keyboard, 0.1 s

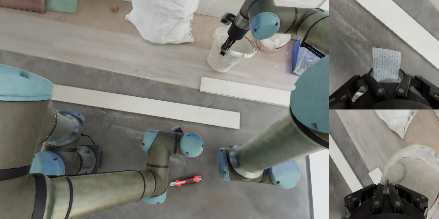R 308 668 474, -8 99 -9, 67 12 73, 5. L 86 786 2, 0 100 0, 88 0 48, 80. Camera 884, 0 97 24, 100 0 0

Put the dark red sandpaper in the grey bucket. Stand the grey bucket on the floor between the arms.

R> r5 k1 j1 x5 L> r5 x14
